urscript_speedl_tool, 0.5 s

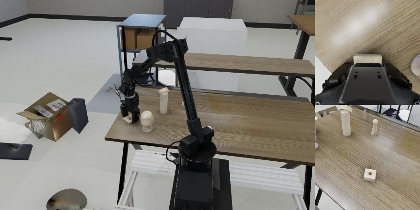R -106 532 796, -2 100 3, 71 3 -70, 50. Camera 548, 0 52 86, 100 0 0

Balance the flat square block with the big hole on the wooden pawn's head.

speedl(in_tool([0.000, -0.001, 0.003, 0.00, 0.00, 0.00]), a=5)
rq_move(106)
